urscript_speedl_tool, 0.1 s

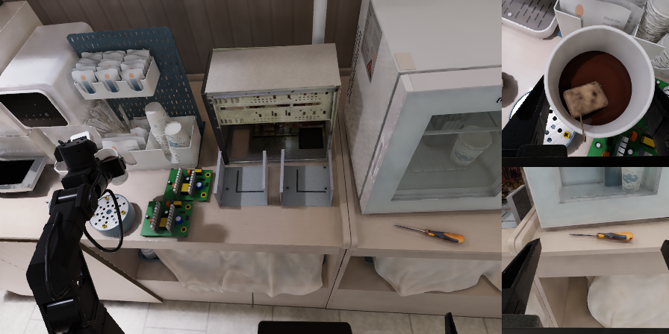R 347 707 105, 6 -5 100, 100 8 -5, 101. L -445 637 481, -26 59 77, 95 0 32, 67. Camera 845, -9 82 57, 99 12 0

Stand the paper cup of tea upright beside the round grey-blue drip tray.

speedl(in_tool([0.000, 0.000, 0.000, 0.00, 0.00, 0.00]), a=5) # right
rq_move(0) # right
speedl(in_tool([-0.040, -0.158, 0.207, 0.46, -0.03, -0.33]), a=5) # left
rq_move(92) # left
